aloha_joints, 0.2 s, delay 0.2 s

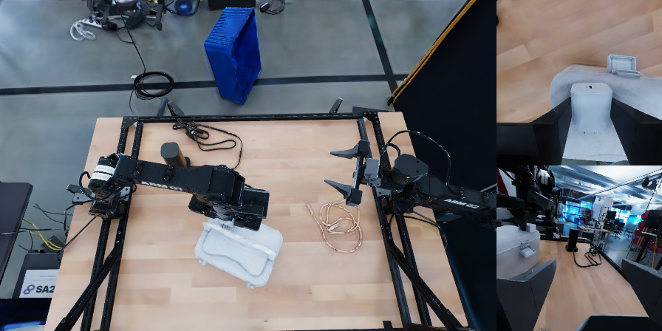R joints -15 1 1 0 -1 -10, 68 -227 194, 27 96 -3, 95 -27 17, 80. L joints -9 117 113 -84 -1 -81, -66 70 169, 1 -1 -100, -32 -95 1, 39. Camera -261 16 923, 42 0 -91, -2 -100 0
[-0.160, 2.034, 1.964, -1.469, -0.013, -1.407, 0.49, -0.261, 0.022, 0.012, -0.004, -0.014, -0.177, 1.00]

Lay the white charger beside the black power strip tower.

[-0.160, 2.035, 1.965, -1.471, -0.013, -1.409, 0.00, -0.261, 0.022, 0.012, -0.004, -0.014, -0.177, 1.00]
